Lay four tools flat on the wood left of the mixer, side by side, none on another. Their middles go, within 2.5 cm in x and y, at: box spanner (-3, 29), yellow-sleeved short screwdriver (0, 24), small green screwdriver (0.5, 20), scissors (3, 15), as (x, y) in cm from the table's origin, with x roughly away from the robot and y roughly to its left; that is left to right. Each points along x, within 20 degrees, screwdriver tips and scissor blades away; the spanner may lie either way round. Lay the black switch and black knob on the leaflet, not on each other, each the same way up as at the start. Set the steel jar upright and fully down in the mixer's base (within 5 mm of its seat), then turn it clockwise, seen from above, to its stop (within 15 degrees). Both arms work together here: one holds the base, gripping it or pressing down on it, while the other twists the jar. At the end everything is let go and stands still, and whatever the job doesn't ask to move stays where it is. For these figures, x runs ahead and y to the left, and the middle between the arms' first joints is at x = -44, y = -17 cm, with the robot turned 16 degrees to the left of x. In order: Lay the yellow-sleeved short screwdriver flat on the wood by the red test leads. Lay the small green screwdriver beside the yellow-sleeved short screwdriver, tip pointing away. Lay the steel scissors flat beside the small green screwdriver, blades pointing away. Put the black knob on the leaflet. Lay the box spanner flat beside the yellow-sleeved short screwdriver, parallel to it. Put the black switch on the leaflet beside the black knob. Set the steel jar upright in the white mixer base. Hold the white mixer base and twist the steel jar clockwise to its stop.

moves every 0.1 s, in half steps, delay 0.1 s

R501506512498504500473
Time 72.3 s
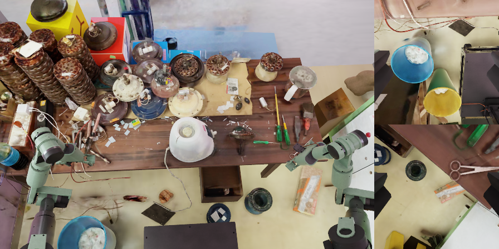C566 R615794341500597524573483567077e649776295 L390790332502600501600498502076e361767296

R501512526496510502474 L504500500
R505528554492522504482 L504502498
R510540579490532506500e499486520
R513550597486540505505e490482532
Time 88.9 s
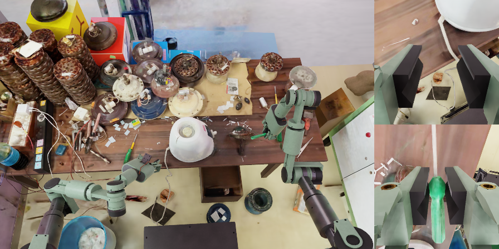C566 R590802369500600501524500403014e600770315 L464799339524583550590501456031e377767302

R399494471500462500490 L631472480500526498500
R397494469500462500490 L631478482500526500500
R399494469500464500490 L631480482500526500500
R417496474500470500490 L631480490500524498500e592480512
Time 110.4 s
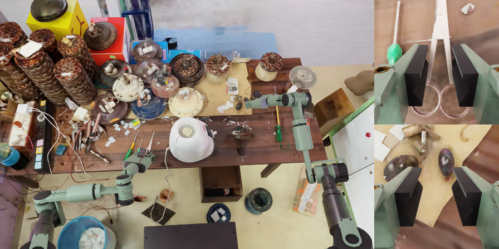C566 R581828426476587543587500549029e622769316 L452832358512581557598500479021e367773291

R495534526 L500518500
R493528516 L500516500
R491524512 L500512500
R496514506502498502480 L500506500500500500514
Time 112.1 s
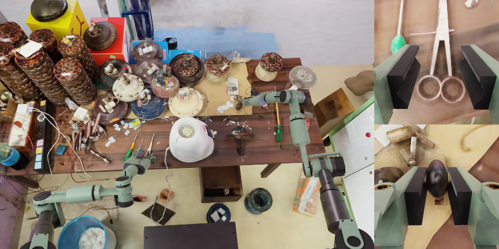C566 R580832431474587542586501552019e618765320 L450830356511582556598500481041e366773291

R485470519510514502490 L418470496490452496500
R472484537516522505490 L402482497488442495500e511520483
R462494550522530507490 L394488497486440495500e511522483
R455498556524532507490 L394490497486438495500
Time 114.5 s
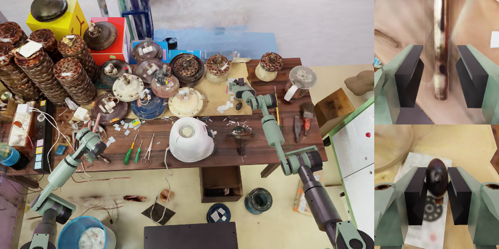C566 R567831457493567574599499510018e597762322 L393830355487599507553501585029e364774289

R497512514 L500536500
R498514504 L498530500
R498506502500500500514 L498516500500500500479
R498500502500500500513 L500504500500500500479
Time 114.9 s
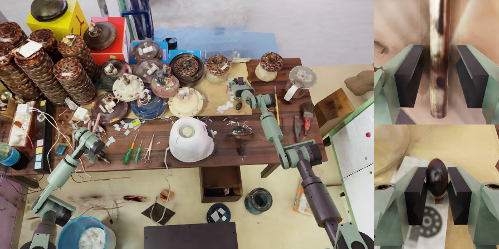C566 R567833461493567574600499510019e594755326 L393838355492600505552500585027e363775287

R498500500500500500511 L500498502500500500486
L504500498500502500494
L502496498500502500494
L500498500500500500494
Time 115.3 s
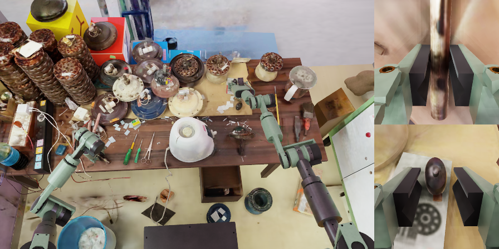C566 R567834460493567574600500510029e594755326 L393838355492600505552500585016e363775287

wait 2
R500494496 L510496494
R500488492 L519492487
R501474482 L525470483
R503466470 L529450483
R504466460496506502521 L528454491500514500490
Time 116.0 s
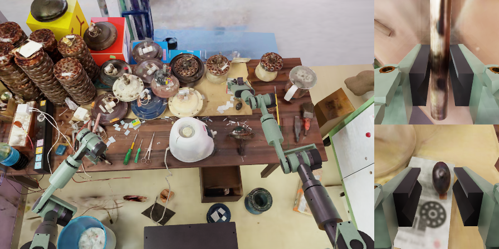C566 R565829457492567574599500510029e596762322 L396833352491600504552501586016e365776288

R503476448492512502521 L526460499500528500490
R499486430486522501515 L526476509500544500490
R498492414482530501500 L527492515500558500490
R497494406480532501500 L527496515500562500490
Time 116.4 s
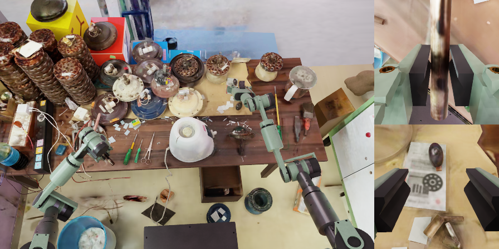C566 R566825447499571570600502499049e597769316 L402827352493600506569501572016e366773291

R495490406480534503500 L527496517500562500490
R494492412480534503500 L527496517500562500490
R494490414482532503500 L529496517500562500490
R493492430486524501500e461498488 L527496517500562500490
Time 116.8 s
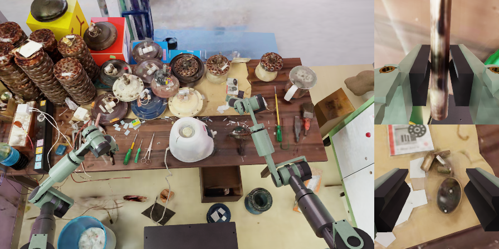C566 R566824427514581556596502473049e589771313 L409826356497600508595501530016e364768295

R495494444488520501500e466496492 L527496517500562498490
R498498462492514502500 L521506513500548500490
R499498478494508502500 L517516511502534500490
R500500490 L510524504500518500490
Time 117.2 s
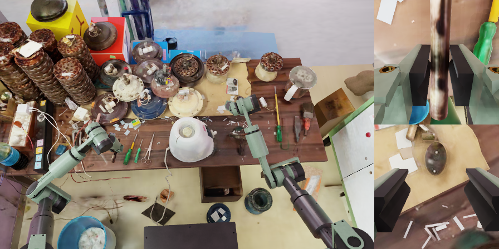C566 R565822414521586546591500458049e583771311 L415826360501600509599501483016e363764299

L502528500
L500516500
L500504500
hold
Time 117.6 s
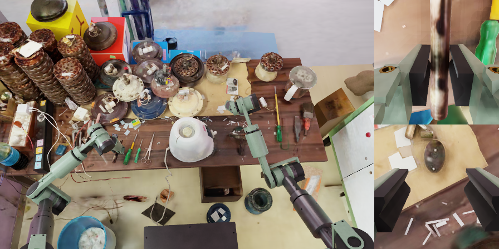C566 R565821414521587545590500457049e583770311 L416830360501600508598501479016e363765298

hold
R504510510500500500495 L500504500
R507520520500502500495 L500510500
R512534535500506500500 L500516500
R518546545500508500500 L500518500
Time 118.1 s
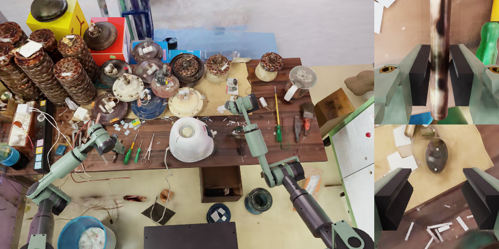C566 R565825416522587544590500456044e582769312 L416831360501600509598501479016e363765298

R516542535 L500520498
R511534523500502498500 L500520498
R505530514 L500516500
R504524510 L500512500
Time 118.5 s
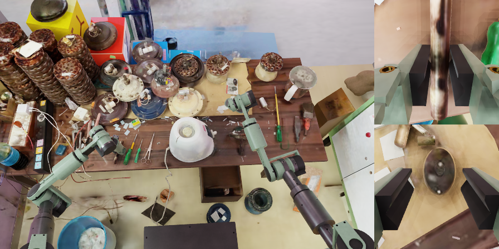C566 R567833422523587543588500453044e582764316 L416835360501600509598501479016e363766297

R504512506500500500477 L500506500500500500514
R502502502500500500477 L500500500500500500514
R500498500500500500485 L500500500500500500512
R500500500500500500493 L500500500500500500505
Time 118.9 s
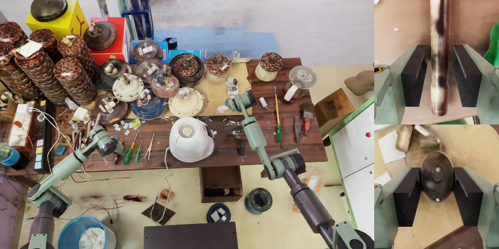C566 R567835424523587544588501453029e582763317 L416837360501600509598501479025e364767296

R500502500500500500493
R500500500500500500493
hold
R500494498 L500488500
R500486498 L498476500
R500472496 L504450502502504498540
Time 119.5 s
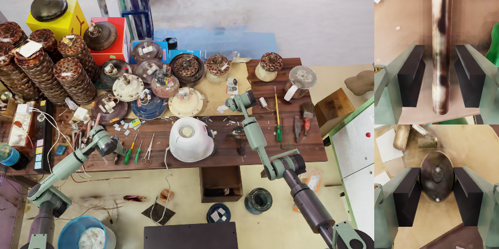C566 R568835424523587544588500452029e582763317 L416836360501600508598501479027e363766297

R500458498 L510430502504508496540
R496464510504490500490 L530418507515524487538
R491472522508480498490 L547414512525538479519
R484484541514470497490 L557412513529544475508
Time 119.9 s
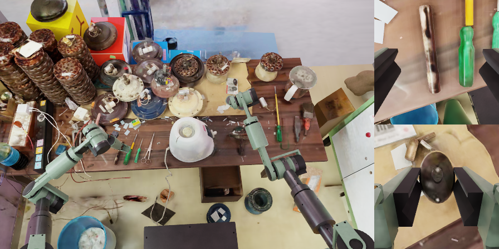C566 R567828424522586546590500455029e582764317 L419822361507599513595498469067e361763298

R477494555518460497490 L559414513529548475500
R475500559520456497490 L561414513529548475500
R477500561520456497490 L561412513529548473500
R479500555518462497490 L563414513529548473500
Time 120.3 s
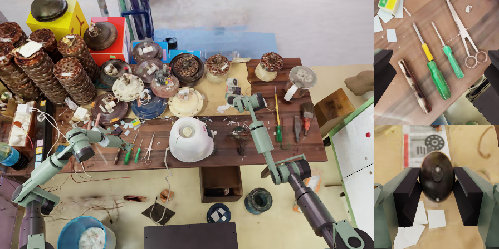C566 R563826435509579560598502483029e588769314 L432803364532591528576493436073e353761295

R484500547516468499490 L564416511527548473500
R489502529510478500490 L570418511523546471500e510506504
R497500518506488500490 L573420514520546469500e525506517
R498500508 L585424516516548467500
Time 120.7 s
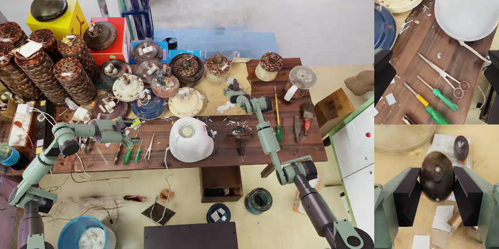C566 R559826445493571570600501509029e594770314 L449783366563573526540498409073e352760294

L595428517510548466500
R500500500500500500504 L592436512506544468500
R500498500500500500490e488500497 L579444514505538472500
R500498500500500500493e488500497 L554464509501524482500
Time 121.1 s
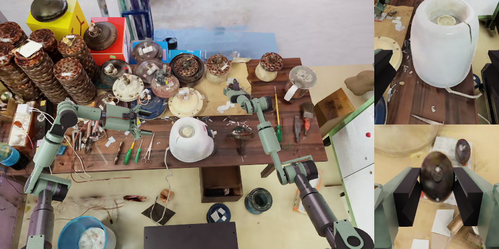C566 R559826446493571570599500510029e595770314 L467769369584554505506500400073e363759304

R496500500500500500493 L532476506498514490500
R500500500500500500493 L514488501500506496500
L504496500
hold
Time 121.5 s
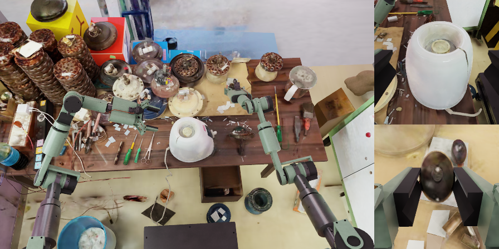C566 R560826446493571570600500510029e594770314 L474765370588548496496500400073e371756309

hold
hold
hold
R498510506
